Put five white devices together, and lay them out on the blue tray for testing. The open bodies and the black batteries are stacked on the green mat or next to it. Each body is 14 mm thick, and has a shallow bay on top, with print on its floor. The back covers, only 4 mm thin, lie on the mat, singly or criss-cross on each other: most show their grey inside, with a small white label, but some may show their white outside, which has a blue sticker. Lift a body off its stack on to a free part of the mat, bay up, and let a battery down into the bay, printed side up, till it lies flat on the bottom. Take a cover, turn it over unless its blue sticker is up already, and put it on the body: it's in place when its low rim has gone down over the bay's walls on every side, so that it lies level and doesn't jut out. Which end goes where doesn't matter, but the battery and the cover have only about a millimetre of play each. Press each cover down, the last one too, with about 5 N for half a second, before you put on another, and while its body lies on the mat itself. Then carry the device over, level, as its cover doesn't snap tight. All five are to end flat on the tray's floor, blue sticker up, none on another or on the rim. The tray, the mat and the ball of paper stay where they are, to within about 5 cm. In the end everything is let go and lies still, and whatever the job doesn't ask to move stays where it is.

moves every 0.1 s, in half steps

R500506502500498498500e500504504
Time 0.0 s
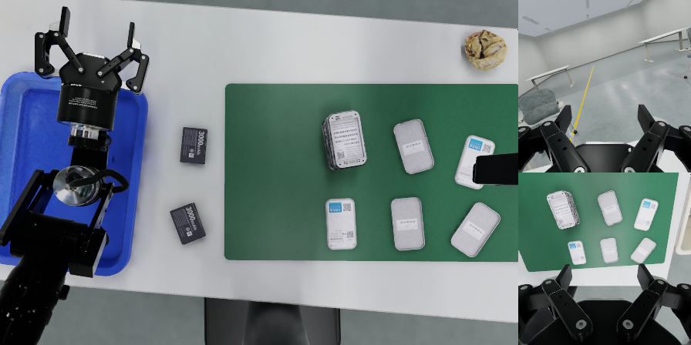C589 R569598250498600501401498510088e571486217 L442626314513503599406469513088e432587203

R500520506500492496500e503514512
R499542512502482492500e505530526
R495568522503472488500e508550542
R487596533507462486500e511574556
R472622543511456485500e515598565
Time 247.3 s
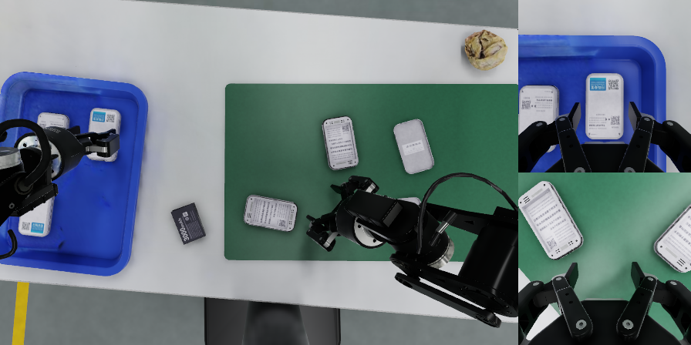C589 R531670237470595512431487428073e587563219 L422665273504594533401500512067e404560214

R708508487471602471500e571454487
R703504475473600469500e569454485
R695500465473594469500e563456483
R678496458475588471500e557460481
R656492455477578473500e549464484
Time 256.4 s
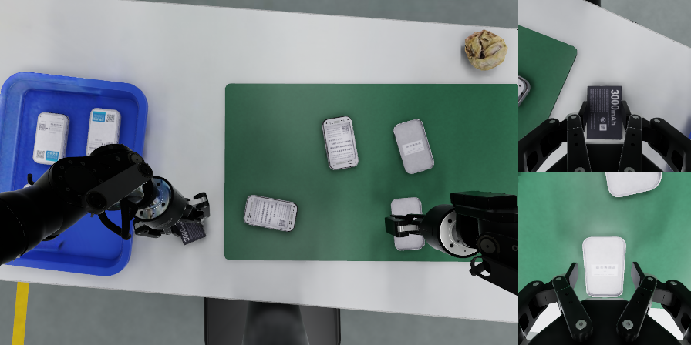C589 R572669230498600503400498494073e601553215 L463671226515591461594500535047e437557234

L500498502500500500493
L498496504
L498494506
L498482504
L498472502
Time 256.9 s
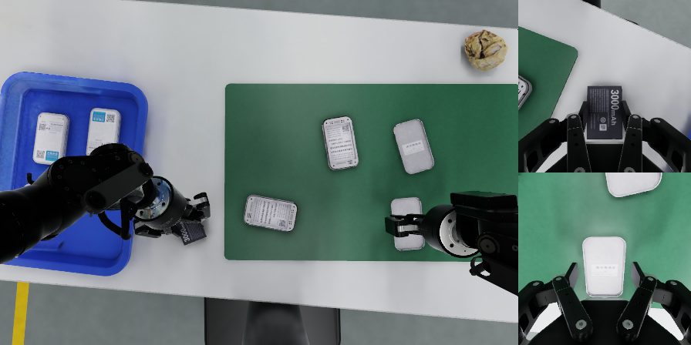C589 R572669230498600503400498494073e601553215 L463670226515591461594500535047e437557234

L520470505500484500490
L540472508502470502490
L563474511502456502504
L577476513502446502500
L585478514502442504500
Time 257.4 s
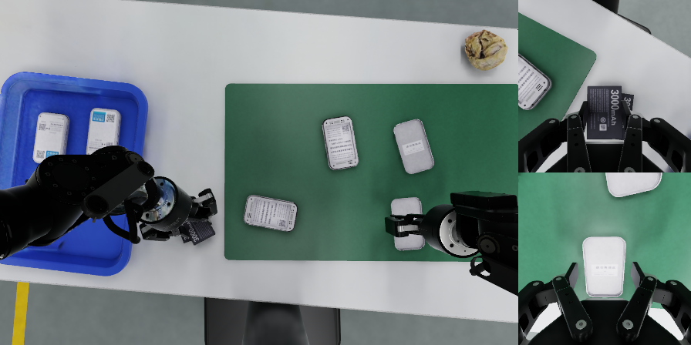C589 R572669230498600503400498494073e601553215 L468667226519591464589500545047e435553235

L589478514502438504490
L593480514502436504490
L593480514500436504504
L595480516500434504500
L595482516502434504500
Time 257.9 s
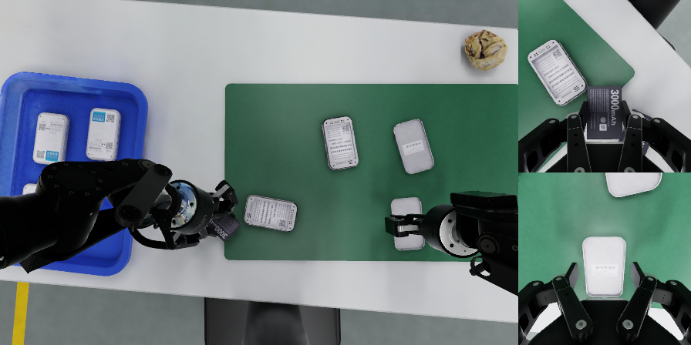C589 R572669230498600503400498494073e601553215 L482664228528592473570500572047e435552235

L597484516502434502490
L597486514502434502490
L574490507500448502504
L570492505498452502500
L564496503498456502500e501534486
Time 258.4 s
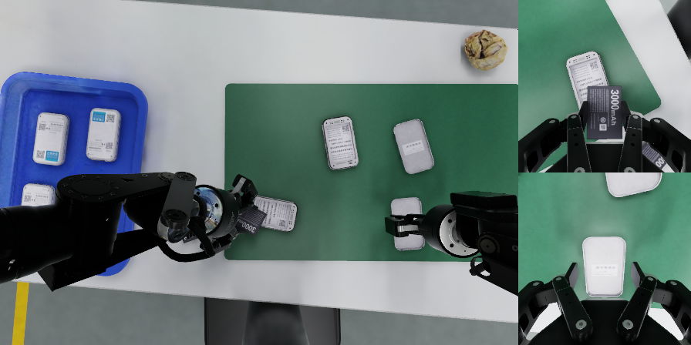C589 R572669230498600503400498494073e601553215 L493662231533593482549499587047e436554235

L562496503500458502490e501538484
L548498502500466502490
L542502500500470502504
L536506500498474502500
L534508500498478500500
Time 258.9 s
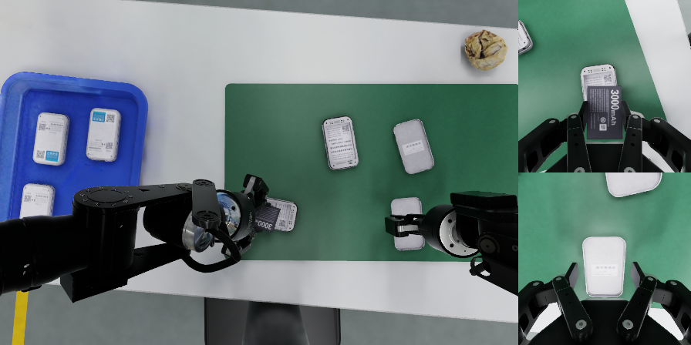C589 R572669230498600503400498494073e601553215 L500662231534593489533499594047e437558234

L530510501498480500490
L528510501500482500490
L526510501500482500504
L526510501500482500500
L522508501500486500500
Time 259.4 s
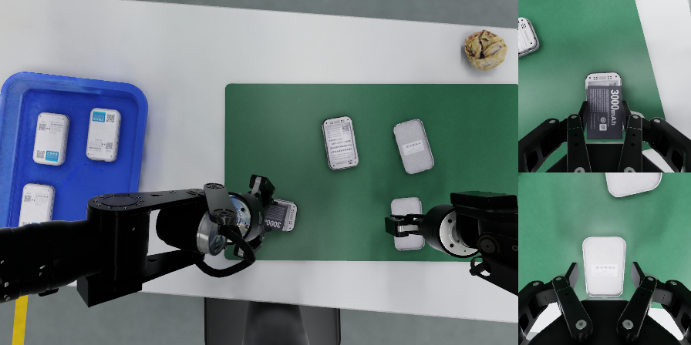C589 R572669229498600503400498494073e601553215 L504663232535593492524499597047e438561232

L516508499500488500490
L512506499500492500490
L508504498498494500504
L506504498
L504502498
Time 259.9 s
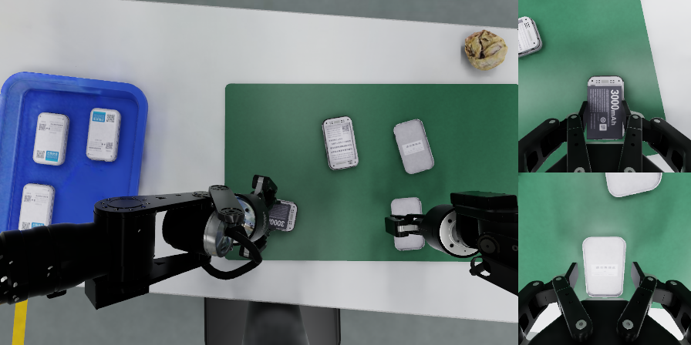C589 R572669229498600503400498494073e601553215 L506663232535593493521499598047e439562232

L504502498498498500490
hold
L500500498500500500504
hold
hold
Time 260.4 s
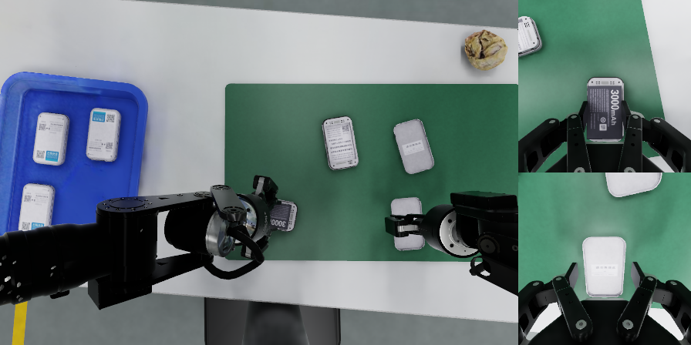C589 R572669229498600503400498494073e601553215 L506664232535593493520500598047e439563231

L500500500500502500490
hold
L498500500500502500504
hold
hold
